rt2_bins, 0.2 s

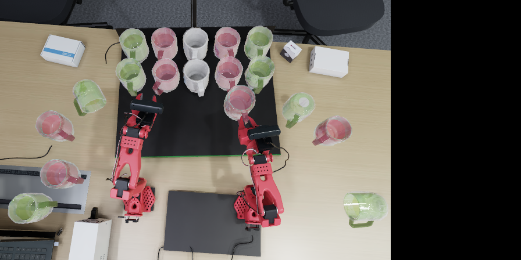R 249 -150 155, 88 17 -44, -19 98 0, 11. L 290 162 182, 84 -9 -53, -12 -99 -1, 35. Camera 2 0 919, 25 1 -97, 6 -100 0

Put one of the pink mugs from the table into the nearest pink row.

0 128 137 116 127 132 137 255 128 128 128 128 128 128 176
